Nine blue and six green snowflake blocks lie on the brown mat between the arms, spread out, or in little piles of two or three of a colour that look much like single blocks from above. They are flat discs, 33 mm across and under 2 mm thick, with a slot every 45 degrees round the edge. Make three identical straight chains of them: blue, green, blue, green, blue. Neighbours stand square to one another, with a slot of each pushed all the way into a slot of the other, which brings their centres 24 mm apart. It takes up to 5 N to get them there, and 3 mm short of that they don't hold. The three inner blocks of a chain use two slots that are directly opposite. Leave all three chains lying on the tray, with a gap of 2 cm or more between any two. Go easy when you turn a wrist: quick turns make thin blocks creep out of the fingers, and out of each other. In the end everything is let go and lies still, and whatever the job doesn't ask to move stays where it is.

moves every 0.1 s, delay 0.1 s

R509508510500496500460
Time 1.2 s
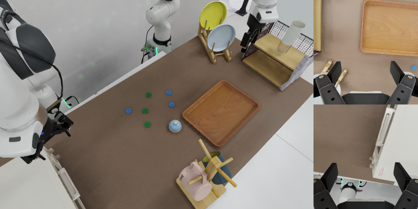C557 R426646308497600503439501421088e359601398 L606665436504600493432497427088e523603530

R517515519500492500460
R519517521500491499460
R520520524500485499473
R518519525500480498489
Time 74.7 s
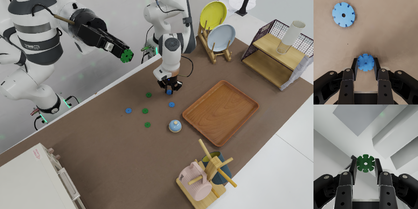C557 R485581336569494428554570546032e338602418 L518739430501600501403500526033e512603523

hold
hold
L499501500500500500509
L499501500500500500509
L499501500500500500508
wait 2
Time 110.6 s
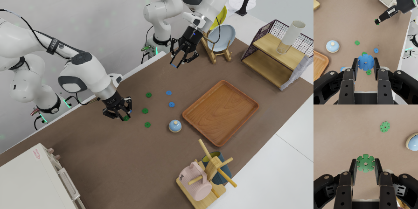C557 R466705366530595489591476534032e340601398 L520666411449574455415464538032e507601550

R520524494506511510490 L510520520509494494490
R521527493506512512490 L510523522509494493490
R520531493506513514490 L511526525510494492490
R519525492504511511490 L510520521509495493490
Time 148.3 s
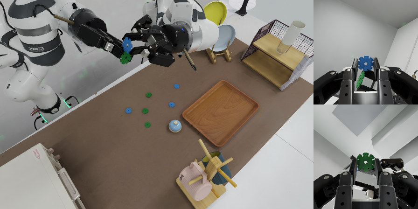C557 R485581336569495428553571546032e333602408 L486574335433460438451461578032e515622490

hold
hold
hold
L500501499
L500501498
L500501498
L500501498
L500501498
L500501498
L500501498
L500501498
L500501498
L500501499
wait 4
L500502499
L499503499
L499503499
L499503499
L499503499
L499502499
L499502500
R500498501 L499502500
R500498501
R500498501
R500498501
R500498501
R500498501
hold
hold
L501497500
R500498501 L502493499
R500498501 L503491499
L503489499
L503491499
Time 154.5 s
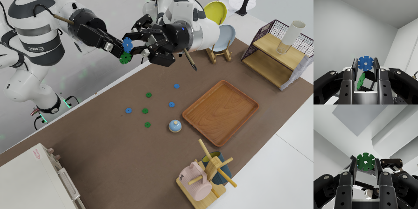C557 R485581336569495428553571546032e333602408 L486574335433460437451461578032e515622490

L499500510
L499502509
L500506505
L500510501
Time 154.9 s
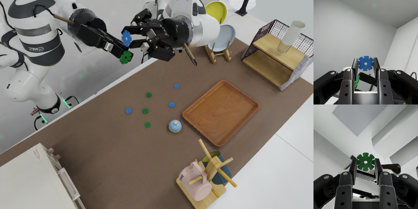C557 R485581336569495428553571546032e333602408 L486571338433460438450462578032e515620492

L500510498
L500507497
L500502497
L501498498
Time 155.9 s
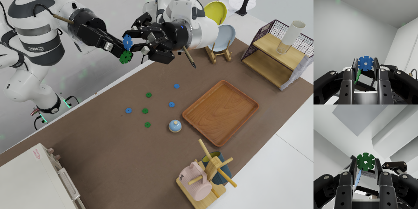C557 R485581336569495428554571546032e333602408 L486574338433460438451461578032e515619493

L500499498
L500500498
L500501498
L500501498
L500501498
L501502498
L501504498
L501503498
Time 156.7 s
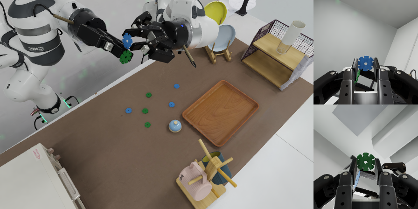C557 R485581336569495428553571546032e333602408 L486574338433460438451461578032e515619493

L501502499
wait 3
L500501500
L500503500
L499504499
L499505499
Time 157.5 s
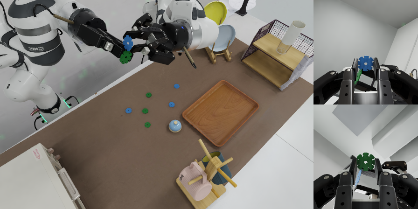C557 R485581336569495428553571546032e333602408 L486575337433460437451461578032e515619493

L499504499
L499503500
hold
hold
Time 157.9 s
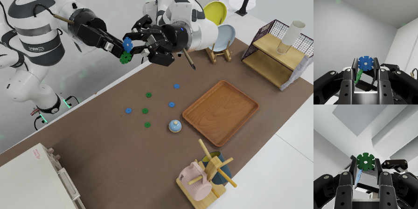C557 R485581336569495428553571546032e333602408 L486575337433460438451461578032e515620493

hold
R500500500501500498490 L500501501
R500500500502500497490 L501501501
R500500500500500499490 L501502501
R500500500498501502490 L500503501
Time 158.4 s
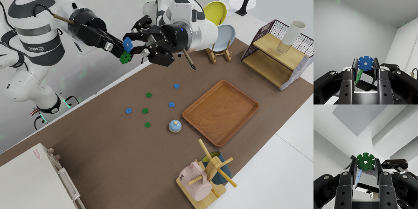C557 R485581336569495428554571546032e333602408 L486575337433460438451461578032e515620493

R500500500499501501490 L500504500
R500500500500500500490 L499506500
R499499500502500497490 L499507499
R499499500504500496490 L498509497
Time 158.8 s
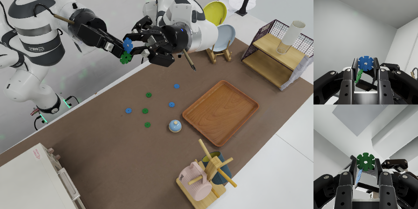C557 R485581336569495428553571546032e333602408 L486576337433459438451462578032e515620493

R499499500501500499490 L498510496
R499499500497501503490 L497511495
R500499501498500501490 L497510496
R500499501500500499490 L497508497
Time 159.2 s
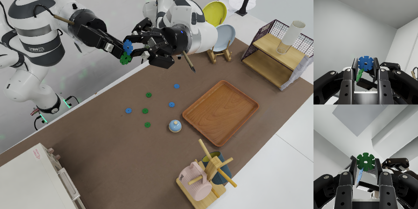C557 R485581336569495428553571546032e333602408 L486577337433459438451462578032e515620492

R500498502 L498504499
R499498502 L498500501
R499498502 L499498502
R499498502 L499497502
R499498502 L499497502
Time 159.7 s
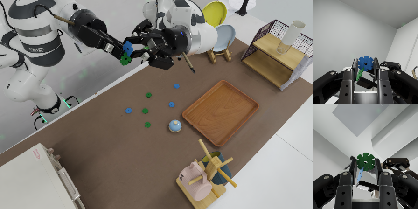C557 R485581336569495428553572546032e333602408 L486577336433459438451462578032e515620492

R499498502 L499498502
R499498502 L499498502
R499499502 L499498502
R499499502 L499499502
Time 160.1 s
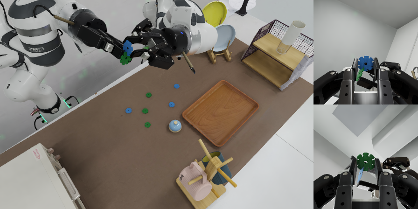C557 R485581336569495428554570546032e333602408 L486577336433459438451462578032e515620492

hold
hold
hold
hold
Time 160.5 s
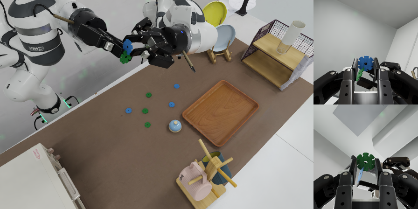C557 R485581336569494428554570546032e333602408 L486576337433459438451462578032e515620492

hold
hold
hold
hold
hold
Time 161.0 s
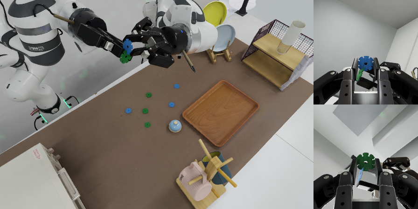C557 R485580336569494428554570546032e333602408 L486576337433459438451461578032e515620493

R499502500500500500514 L499502500
R499502499501500500510 L499502500
R499502499501500500510 L499502499
R499502499
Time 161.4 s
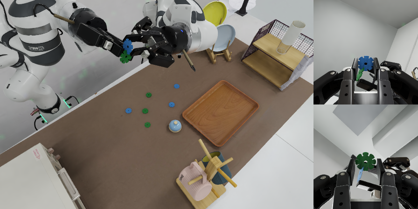C557 R485580337569494428554571546040e333602408 L486576337433460438451461578032e515620493

R498501498
R498501498
R500500497
R501500495
R501500495
R501500495
R501500496
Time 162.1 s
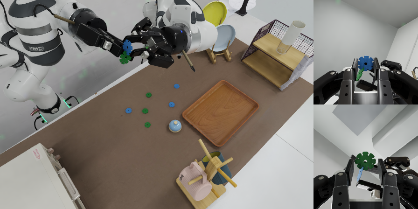C557 R485581337569494428554570546042e333602408 L486577337433460437451461578032e515620493

R502500497
R502500497
R502500498
R502500499
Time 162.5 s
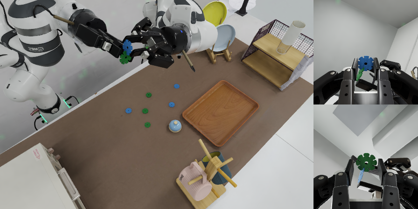C557 R485581336569494428554570546042e333602408 L486577337433460437451461578032e515620493

R503500499
R503500500
R503500500
R503499500
R502499500
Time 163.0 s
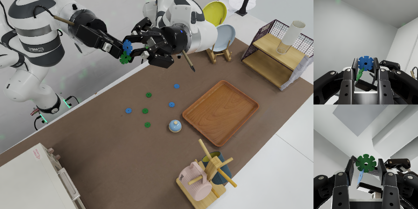C557 R485581336569494428554570546042e333602408 L486577337433460437451461578032e515620493

R502498500
R501498500
R501498500
R501498500500500500460
R501499500500500500460
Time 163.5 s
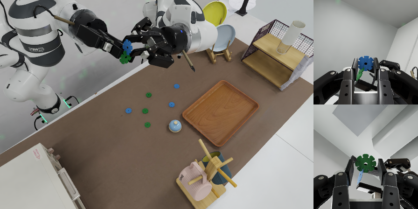C557 R485581336569494428554570546041e333602408 L486577337433460438451461578032e515620493

R501500500500500501460
R500500500500500501468
R500500500499500501468 L499500499500500500514
R500500500499501501468 L499500499500500500511
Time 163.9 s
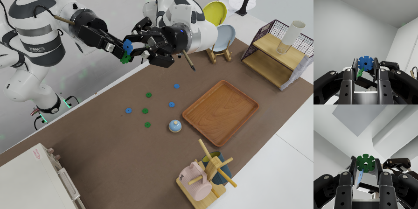C557 R486581336569495428554569547032e334602408 L486577337433460437451461578032e515620493

L499500500500500500511
hold
hold
hold
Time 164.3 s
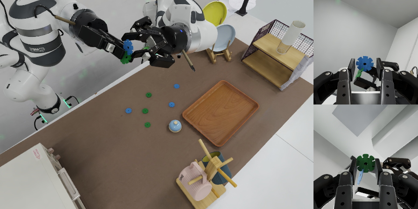C557 R486581336569495428554570547032e334602408 L486576337433460438451461578043e515620493

L510507509502500499500
L520513518503500498500
L528520528504501497500
L525518529504501497500
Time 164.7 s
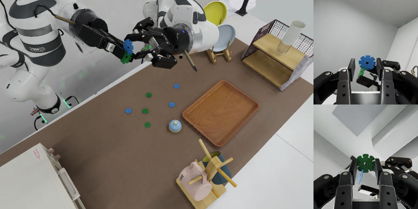C557 R486581336569495428554570546032e334602408 L488578337433461437450461578043e516619494

L524522536507501495500
L521525541510501492500
L521530545513501490500
L516524540511500493500
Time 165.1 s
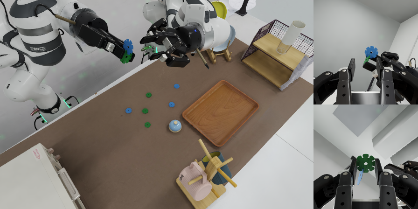C557 R486581336569495427554570546032e334602408 L496584343430469436449460576043e518615500

L515527542511500493500
L512533542511501492500
L512539545513501490500
L510531539510501493500
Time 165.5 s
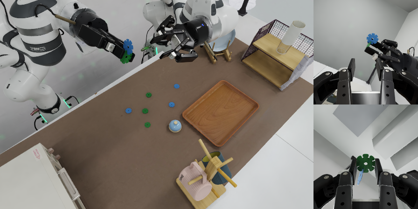C557 R486581336569495427554570546032e334602408 L502591350428482433445456571043e518610508

R499500500501499499490 L509532541510501493500
R499500500502499498490 L507535542511501492500
R499500500503499497490 L507540545513501491500
R499500500503499497490 L505531539510501493500
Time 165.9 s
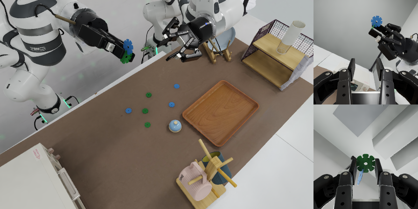C557 R486581336569495427554570546032e334602408 L506600357426496432441454567043e518607515

R500500501505499495490 L505532541510500493500
R500500501506499493490 L504535542510500492500
R500500501507499492490 L504541544512501491500
R500499501505499494490 L502533539509501493500
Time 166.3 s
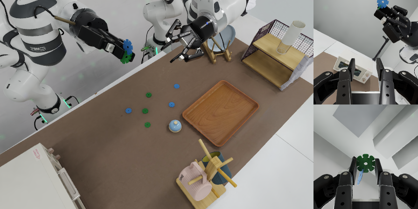C557 R486581336569495427557566549032e334602408 L509609365427510433437452561043e517604521

R500499502506499493490 L502533541510501493500
R500499502507499491490 L502536542511500492500
R501499502509499490490 L502541545512500491500
R501499503507499492490 L501532539509500493500
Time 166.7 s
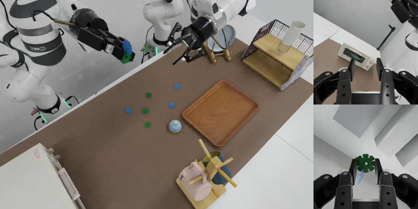C557 R486581336569495427560559553032e334602408 L511618372428523434433451556043e516603526

R501499503508499491490 L501533540509500493500
R501499503509499490490 L501536542510500492500
R501499503510499488490 L502541544512500491500
R501499503508499490490 L501532539509500493500
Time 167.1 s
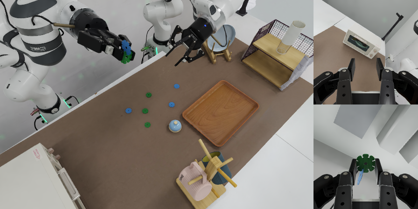C557 R486581336569495427564550558032e334602408 L513628379431536437429452551043e515602531

R501499503511498488490 L501533540509500493500
R501499503514498485490 L501536542510500492500
R501499503517498482490 L501541545511500490500
R501499503513498485490 L499532539509500493500
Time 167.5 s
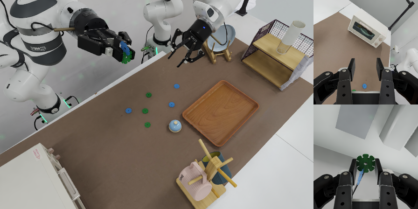C557 R486581336569496427569535563032e334602408 L516637386435548441424453546043e514601535

R501498503514498484490 L498533540509500492500
R501498503515498483490 L499536541510499491500
R501498502517498481490 L500541544511499490500
R500498502513498485490 L498533538508499492500
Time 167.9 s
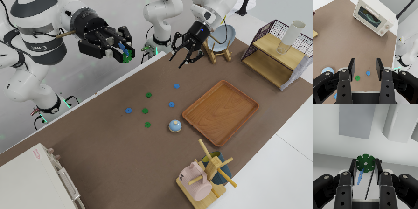C557 R486581336569496427572514568032e334602408 L518646393440559446420456541043e512601539

R500498501514498484490 L499534538508499492500
R500498501515498483490 L500537540509499491500
R500498501517498480490 L502542543511498489500
R500498502513498484490 L500534537508498491500
